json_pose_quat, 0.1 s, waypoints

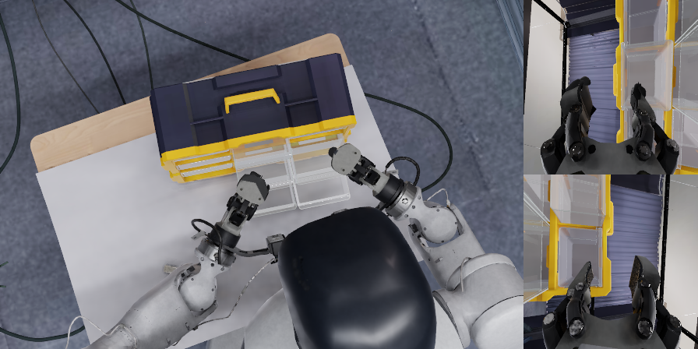R 345 -145 301, 78 59 19, -26 4 96, 56. L 349 21 303, 64 -74 20, 27 -4 -96, 55. Camera 126 90 1815, 15 -5 -99, -34 -94 0
{"right": {"position": [0.345, -0.145, 0.301], "rotation": [0.406, 0.229, 0.594, 0.655], "gripper": 0.056}, "left": {"position": [0.349, 0.021, 0.303], "rotation": [0.332, -0.165, 0.609, -0.702], "gripper": 0.055}}

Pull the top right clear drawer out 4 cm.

{"right": {"position": [0.345, -0.144, 0.301], "rotation": [0.405, 0.229, 0.594, 0.656], "gripper": 0.055}, "left": {"position": [0.333, 0.022, 0.315], "rotation": [0.329, -0.173, 0.611, -0.699]}}
